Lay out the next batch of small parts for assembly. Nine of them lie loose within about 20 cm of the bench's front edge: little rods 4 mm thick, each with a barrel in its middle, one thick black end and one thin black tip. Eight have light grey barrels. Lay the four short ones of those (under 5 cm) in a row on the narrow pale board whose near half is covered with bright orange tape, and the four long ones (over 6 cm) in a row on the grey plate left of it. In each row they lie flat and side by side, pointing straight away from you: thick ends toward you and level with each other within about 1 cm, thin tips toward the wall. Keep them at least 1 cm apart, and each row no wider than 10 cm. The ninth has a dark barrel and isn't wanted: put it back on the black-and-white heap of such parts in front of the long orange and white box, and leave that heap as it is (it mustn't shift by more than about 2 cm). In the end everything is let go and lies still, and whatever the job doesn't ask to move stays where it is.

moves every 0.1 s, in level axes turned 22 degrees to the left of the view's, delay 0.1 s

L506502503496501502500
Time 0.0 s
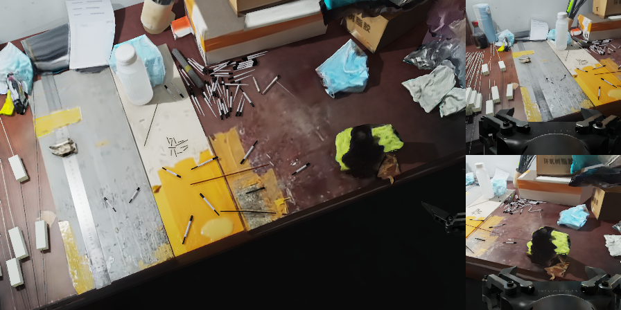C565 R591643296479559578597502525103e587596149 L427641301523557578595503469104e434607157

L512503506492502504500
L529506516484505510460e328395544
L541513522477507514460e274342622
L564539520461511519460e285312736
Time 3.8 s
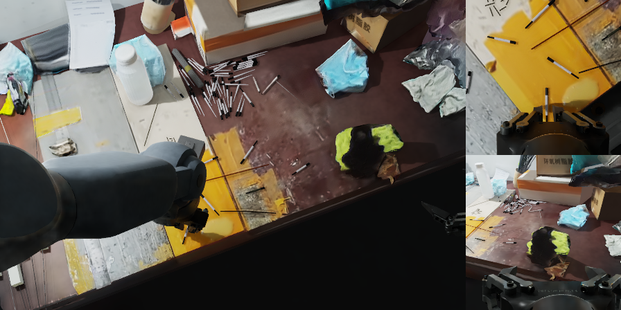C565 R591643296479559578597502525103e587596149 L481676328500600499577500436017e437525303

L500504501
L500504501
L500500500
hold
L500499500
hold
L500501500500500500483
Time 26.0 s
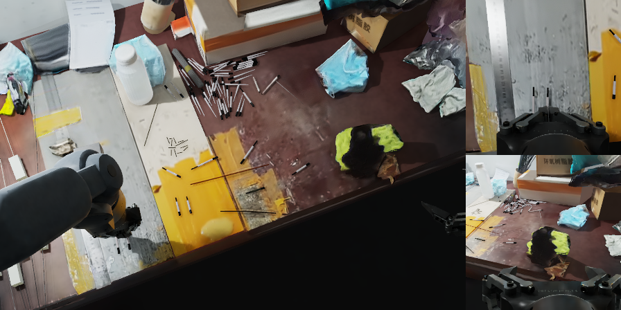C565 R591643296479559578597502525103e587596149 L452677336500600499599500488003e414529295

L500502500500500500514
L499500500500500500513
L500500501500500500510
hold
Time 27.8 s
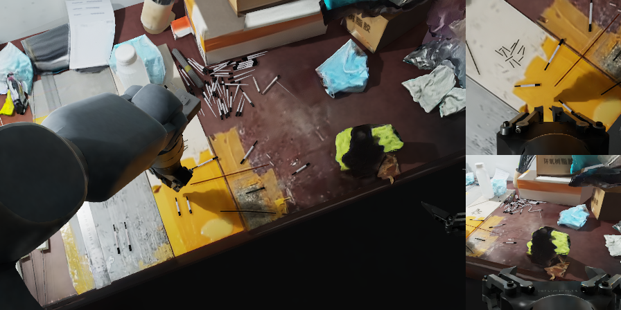C565 R591643296479559578597502525103e587596149 L487671352499600499543500410015e447528305

L543504523500531500500
L527504518501521500500
L516503514501512500500e506515503
L506501507500505500500
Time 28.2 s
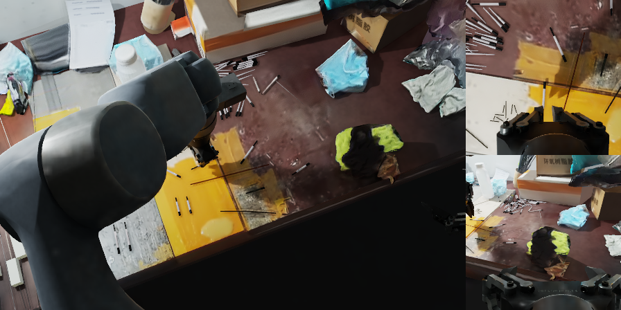C565 R591643296479559578597502525103e587596149 L500672358499600500510500400015e460533307

L503500502
hold
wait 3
L501505500
L503510500
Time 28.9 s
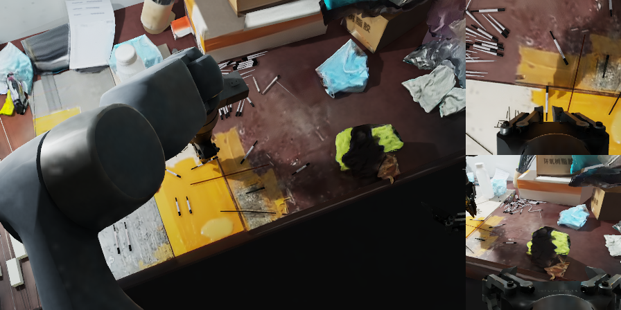C565 R591643296479559578597502525103e587596149 L501673359499600500509500400015e459536308

L503512500500499500500
L502511501e494513503
L501507501e493511502
L501505500
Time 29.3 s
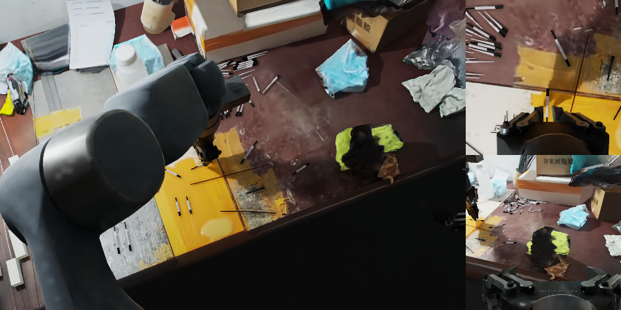C565 R591643296479559578597502525103e587596149 L502677359499600500510500401015e459540308

L501502500500500500485
L500502499500500500485
L500501499500500500492
L500499500
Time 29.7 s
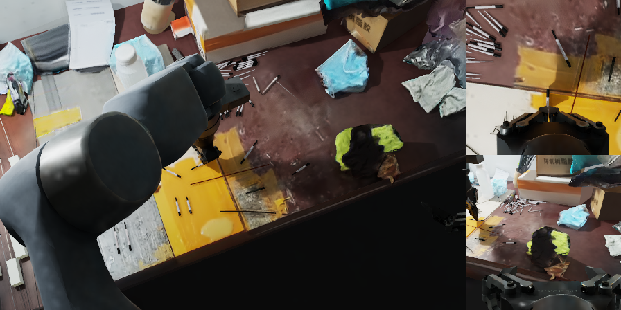C565 R591643296479559578597502525103e587596149 L502677359499600500510500401003e458540309

L500490500e492496499
L500482500e490490498
L502486500
L501496499
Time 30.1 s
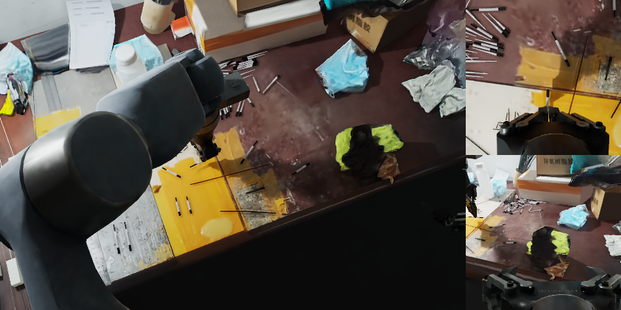C565 R591643296479559578597502525103e587596149 L502673359499600500511500401003e456539308

hold
hold
L495497497500506500497
L490495495500511500497
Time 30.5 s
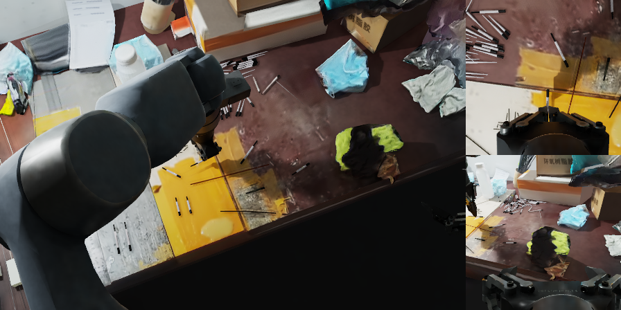C565 R591643296479559578597502525103e587596149 L502673359500600500507500400003e455536308

L477494489500524500497
L467495483500536500497
L457496476499544501497e462484493
L454497472499550501497e455487491
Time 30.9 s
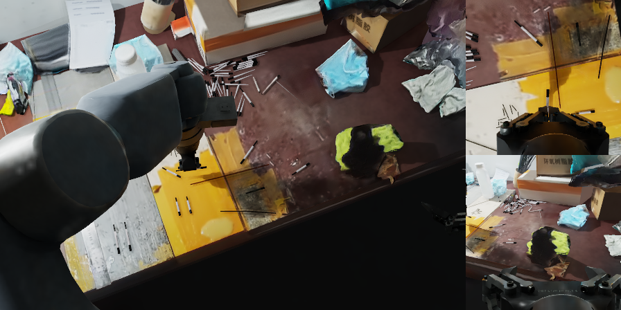C565 R591643296479559578597502525103e587596149 L489670354499600502457501410003e448529306

L456500469498551499497
L456500470498552500497
L453502471499550501497
L455504472499548501497e463494487
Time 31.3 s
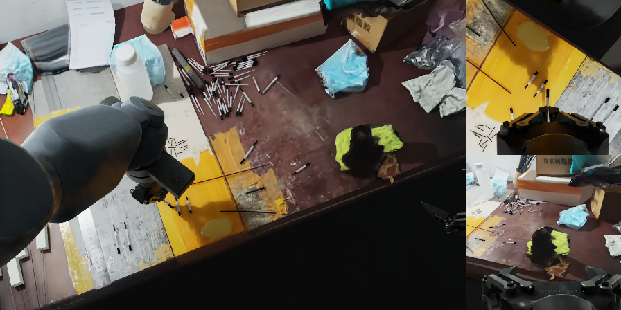C565 R591643296479559578597502525103e587596149 L470671344500600502406501467003e434524301

L465507476498537500497e465502489
L476508481498528499497
L487509488499516500497
L493509494499505500497
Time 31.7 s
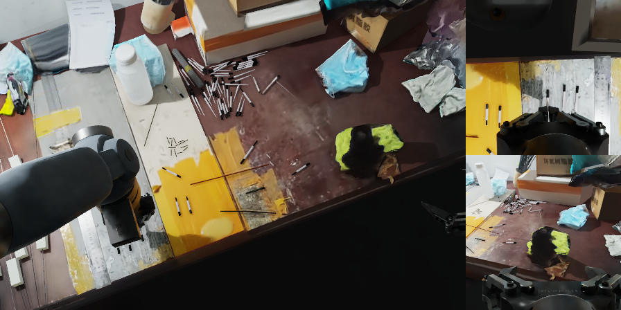C565 R591643296479559578597502525103e587596149 L458674337500600501400500510003e425524298

L499508498
L498508499
L499506500
L499504501
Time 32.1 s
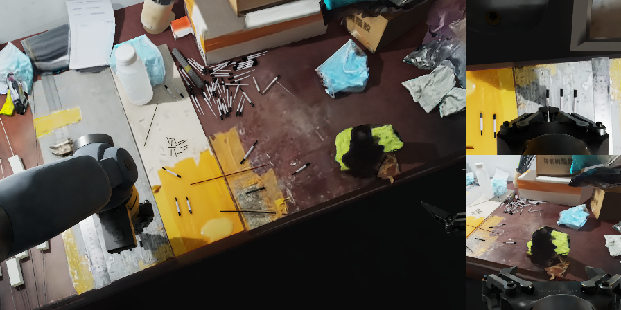C565 R591643296479559578597502525103e587596149 L458677336500600500401500511003e425525299

L499502501500500500514
L499500501500500500513
L499500500500500500510
hold
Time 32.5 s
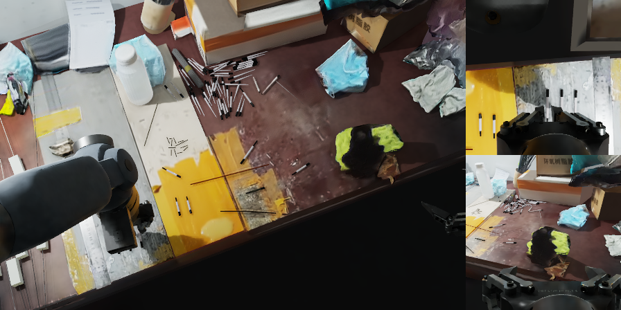C565 R591643296479559578597502525103e587596149 L458677336500600500401500511015e425526299

hold
hold
L500493501
L501487501
L510485509501492500500
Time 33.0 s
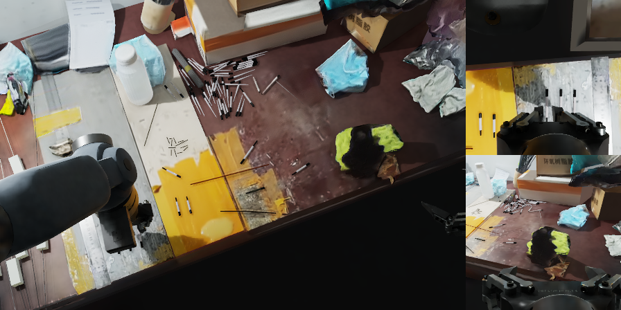C565 R591643296479559578597502525103e587596149 L458675337500600500401500512015e426525299

L518487516500484500500
L533490534501473500500
L542494547501464501500
L545500548501464501500
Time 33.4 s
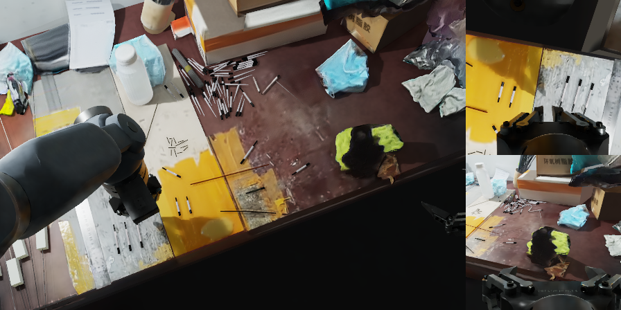C565 R591643296479559578597502525103e587596149 L470671347500600499404499472015e432527302

L541503548502465500500e519539515
L528504534501475500500e506535510
L519503521500484499500
L509501510500493499500
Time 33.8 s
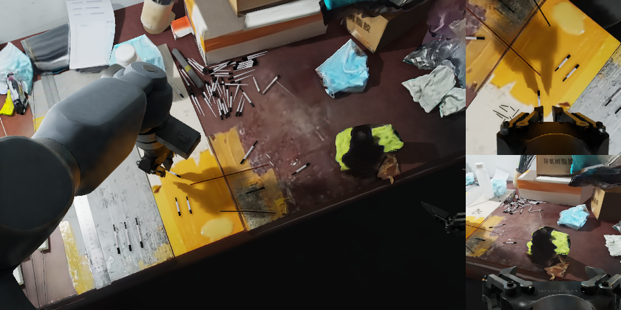C565 R591643296479559578597502525103e587596149 L482672361499600500421499438015e439537306

L504500504
hold
hold
L502500499
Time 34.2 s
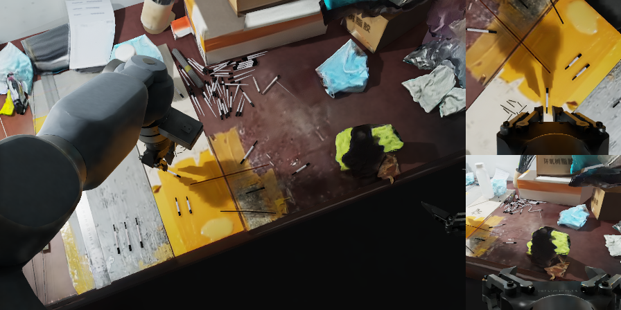C565 R591643296479559578597502525103e587596149 L483672362500600500422500437015e440539307

L502500498
L501500499
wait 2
L502506497
L503511496
L503512496
L501511498501501501500e494514501
L499507501e491514500
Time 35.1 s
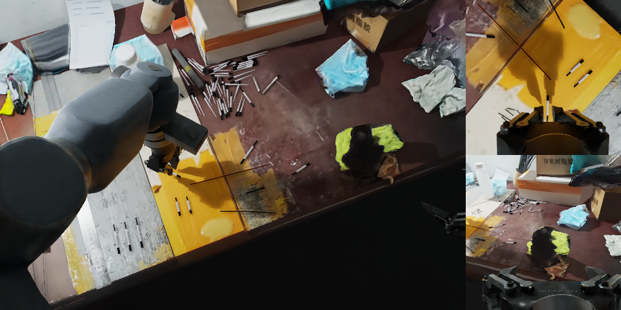C565 R591643296479559578597502525103e587596149 L484676361499600501422500438015e440542307

L501505499
L500502501500500500485
L499502500500500500485
L499500500500500500492
